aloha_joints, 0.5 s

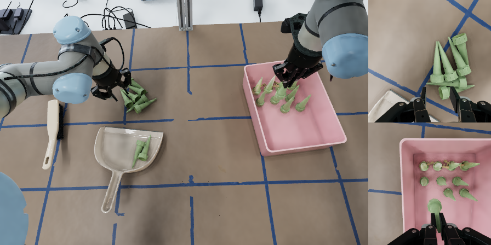R joints 84 -78 98 -110 -91 -12, 568 -300 195, 0 0 -100, 10 -100 0, 10. L joints -89 -114 -100 -54 85 -31, 617 233 94, 4 -8 -100, 52 -85 9, 42. Camera 177 -14 797, 42 3 -91, -2 -100 -5
[-1.552, -1.990, -1.739, -0.938, 1.484, -0.537, 0.48, 1.468, -1.359, 1.716, -1.924, -1.582, -0.208, 0.11]

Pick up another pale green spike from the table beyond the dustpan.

[-1.557, -2.035, -1.761, -0.871, 1.486, -0.541, 0.48, 1.468, -1.317, 1.782, -2.031, -1.581, -0.208, 0.00]
